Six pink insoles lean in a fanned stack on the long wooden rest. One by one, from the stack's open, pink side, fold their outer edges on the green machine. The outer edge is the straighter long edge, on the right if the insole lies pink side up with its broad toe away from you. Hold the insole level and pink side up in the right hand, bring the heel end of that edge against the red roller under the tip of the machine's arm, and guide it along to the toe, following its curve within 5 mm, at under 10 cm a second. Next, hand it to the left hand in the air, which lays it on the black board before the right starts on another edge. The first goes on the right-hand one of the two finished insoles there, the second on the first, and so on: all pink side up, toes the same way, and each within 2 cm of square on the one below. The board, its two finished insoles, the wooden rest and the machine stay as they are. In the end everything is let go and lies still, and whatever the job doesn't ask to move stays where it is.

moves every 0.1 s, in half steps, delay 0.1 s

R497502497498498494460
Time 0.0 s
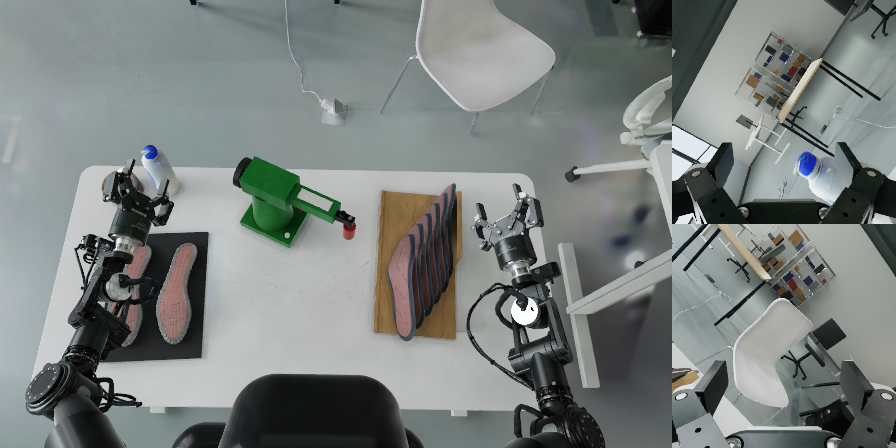C566 R590744373489505599567427511088e599721252 L405741388511495599444417502088e397718267

R497504493498498488460 L499502498497500500500
R491514476499494480460 L499506496493502498500
R485524463501492473469 L498508494492502496500
R481532451502490470480 L497510493491502495500
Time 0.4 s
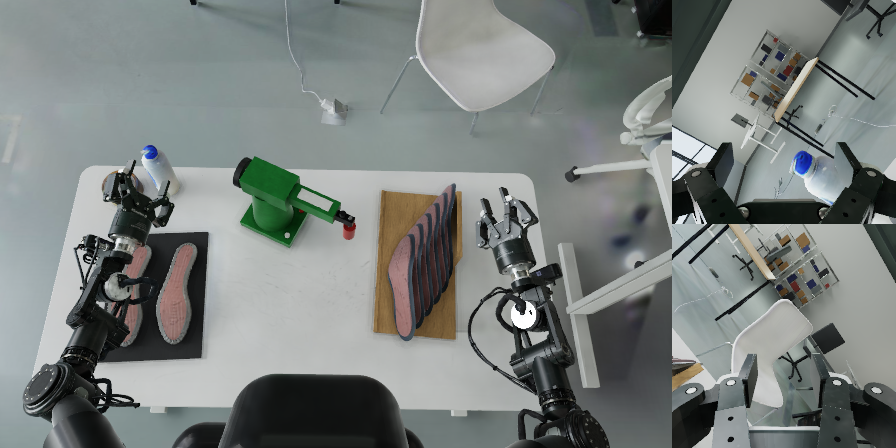C566 R589744371488507599561422513046e600720251 L405742388512497599443418504088e396718266

R479532445503490472491 L497512490489502496500
R480532444506490472500 L496514488486502496500
R480532444506490472500 L496516485485502494500
R480530444506492475500 L496516485487502493500
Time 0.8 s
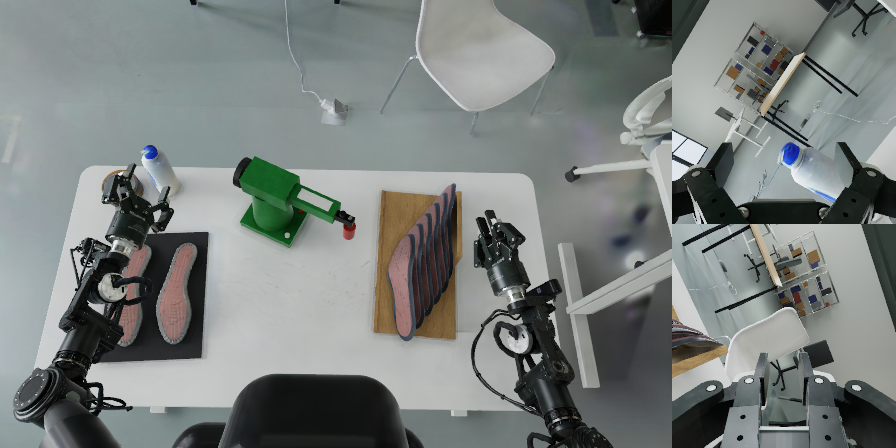C566 R585751360481506598539409513027e603720243 L405745385513506599440421513088e393717264

R482528443506492475500 L497516484485502494500
R482530440506490475500 L497516484484502493500
R484530439506490475500 L496514483484504493500
R484528436503490475500 L496516483484502493500
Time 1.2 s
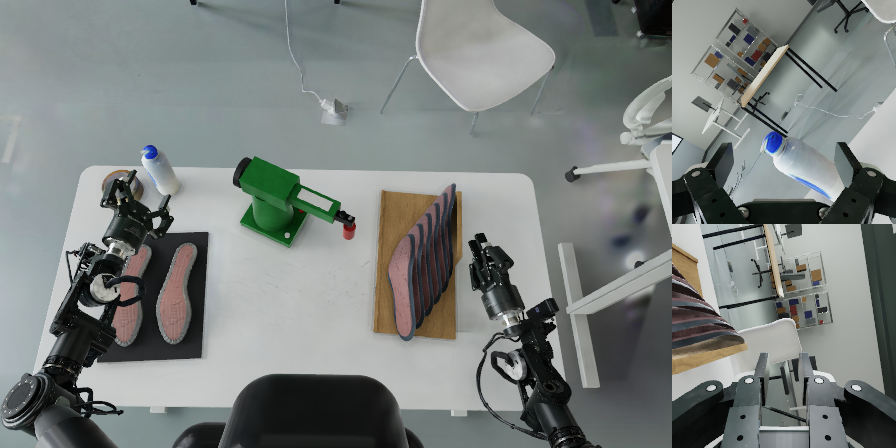C566 R581757349476505597521403510027e605719236 L405749382516516597436427523088e390715262

R483528431504490473500 L496514483485502494500
R490518456503494485500e495504465 L498508488490502498500
R490518456501492486500e493506462 L496506488490500498500
R486516442504490479500 L500510484487502493500
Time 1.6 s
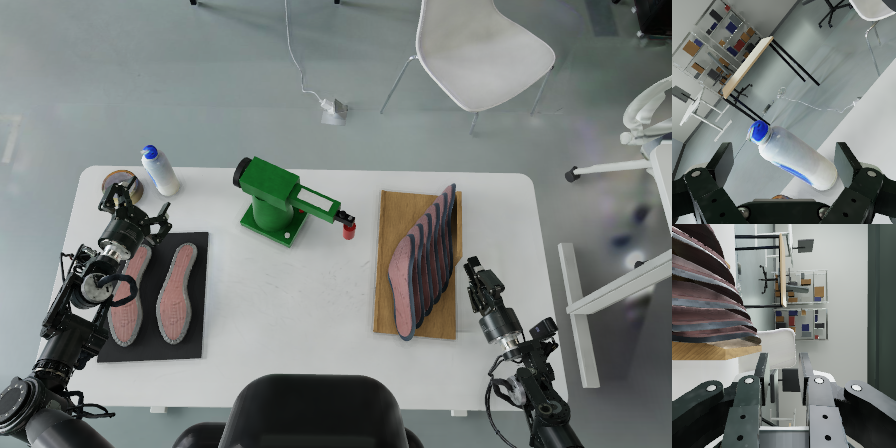C566 R579761339471507595506401509027e606717230 L404751379518524595434431530088e388713260

R488520450500492484500 L500508487489502496500
R491518451502492483500 L497506487489500496500
R485516440504490476500e497492458 L501508482485500494500
R487518446501492482500e492496458 L500508484488502494500
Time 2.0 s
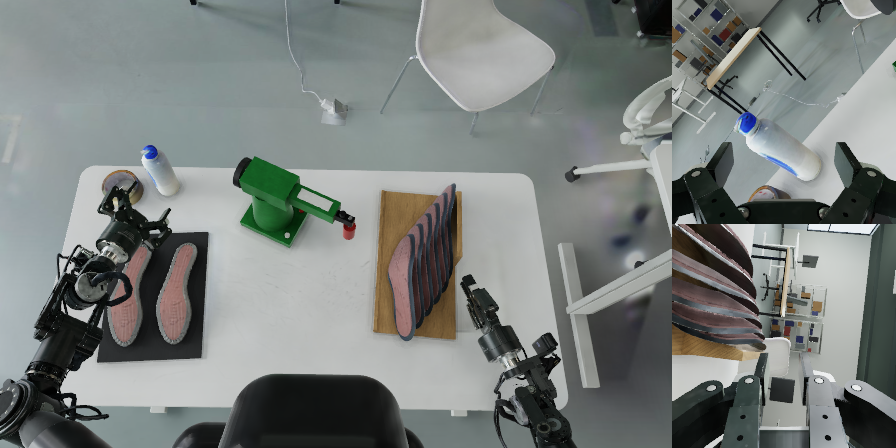C566 R577763329466508594493400506027e606716224 L405753377520531593431437536088e386712259

R490518449501494482500 L500506484489502496500
R484520439501490476500 L499508480485500494500
R487516449501490482500 L500504484489500496500
R487516452502492480500e491494466 L501504482489500496500
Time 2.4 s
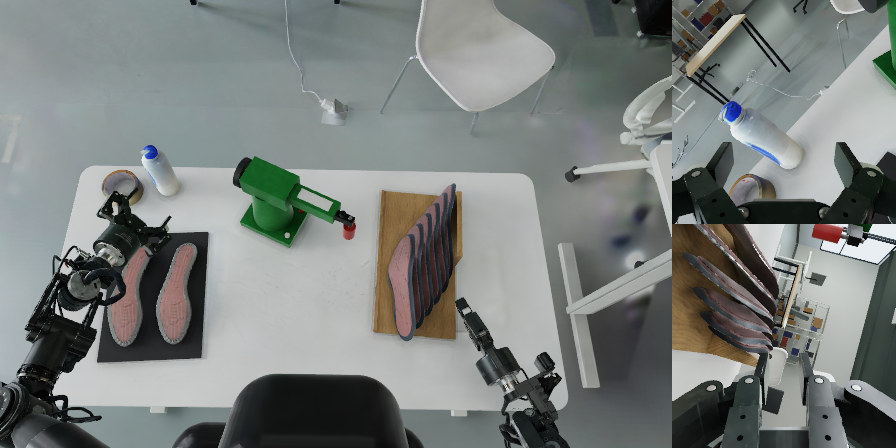C566 R574767317460513591475403503027e606713216 L405755372522541589429444543088e384710257

R482518445506490475500e487496459 L503508475485500494500
R480522444504494476500 L505506471482500494500
R480520449504494476500 L505506471482500494500
R476520458502494477500 L505504471485502494500
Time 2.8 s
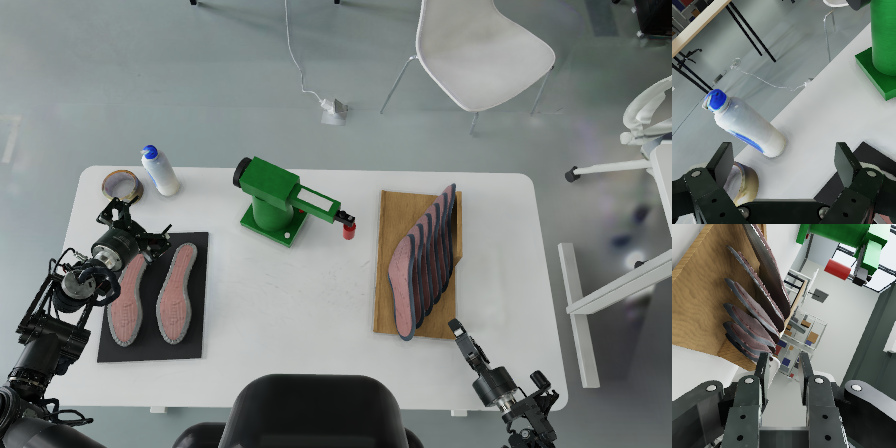C566 R572770308457517589460408498027e605712210 L406757368523548584427451548088e382708256

R477522462502496477500 L506504469485500494500
R476520470505498478500e483506475 L506504469483500495500
R474520475505500478500e480510475 L508504468483500495500
R478518482506502479500 L506502467485500494500
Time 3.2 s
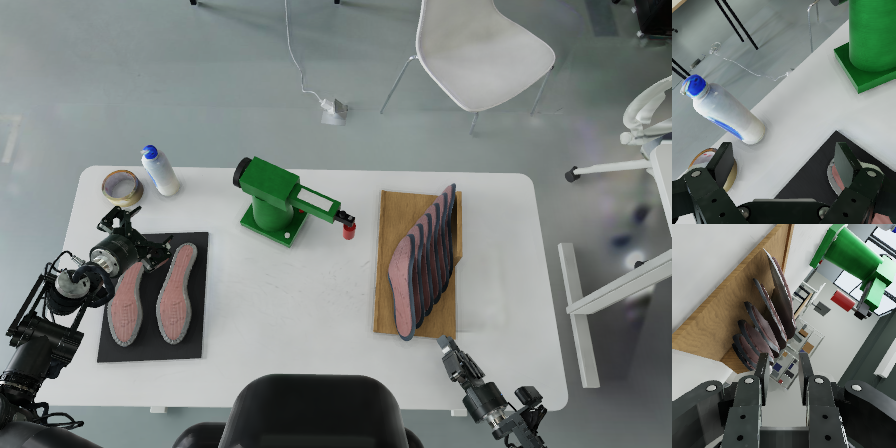C566 R567774300458522588443418493027e603711206 L408758361526558577425462554088e380704254

R476518483505502481500 L510502464485500494500
R477516488505502483500 L508502465485500497500
R475514492505502483500 L510500464485500497500
R478516495505502483500 L510500464485500494500
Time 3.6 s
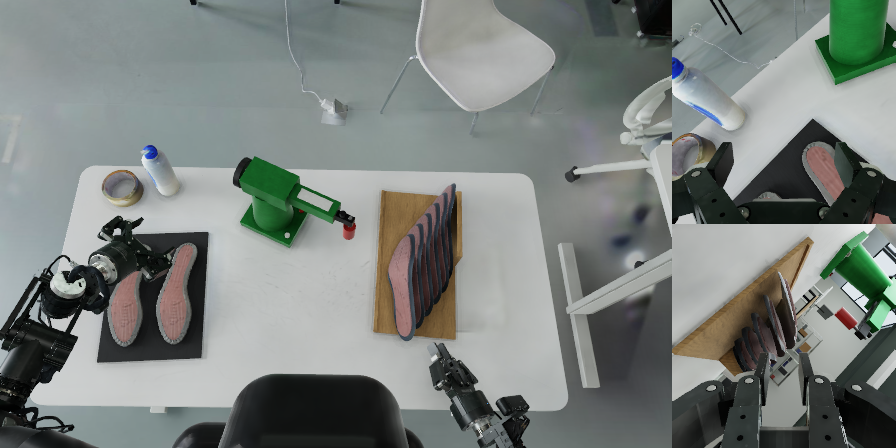C566 R563778297462524589431428490027e600713203 L410759354528565570423471557088e378702252

R479514496506502485500 L511500463485500494500
R482512499504502486500 L510500464483498495500
R483514501504502486500 L511500463483498495500
R481512502506500488500e466524484 L511500463485498494500e489468496
